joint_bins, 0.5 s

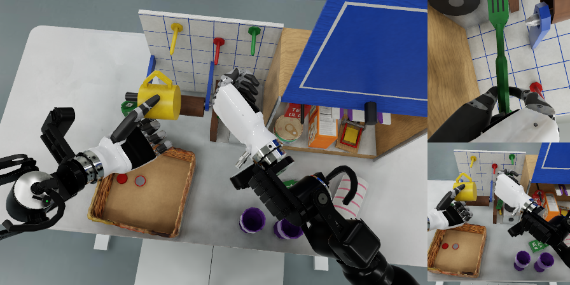R joints 33 -5 49 100 137 12 18, 497 -18 196, 91 -8 -41, 19 96 23, 4, tips -3 153 190, -4 161 211, -19 118 166, -41 124 160, -62 131 156. L joints -58 61 -16 -124 -77 26 -20, 422 125 218, 81 -52 26, 26 -8 -96, 63, tips 13 106 204, 12 185 213, 27 115 170, 49 119 164, 70 124 158. Camera 176 0 757, 32 3 -95, 13 -99 1

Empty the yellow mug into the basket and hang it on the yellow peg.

128 128 128 128 128 128 128 0 128 128 128 128 128 128 128 128 128 128 128 128 128 128 128 111 108 135 144 149 156 119 51 128 128 128 128 128 128 128 128 128 128 128 128 128 128 128
